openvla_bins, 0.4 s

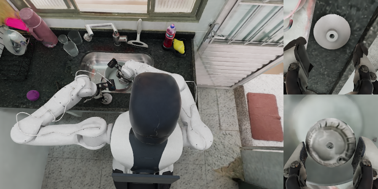R -160 -165 1219, -37 -1 93, 61 -76 23, 78. L -252 9 1042, 21 22 95, 29 92 -27, 70. Camera 1074, 0 -29 -96

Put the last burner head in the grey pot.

134 146 174 127 131 127 77 137 137 164 125 121 135 224
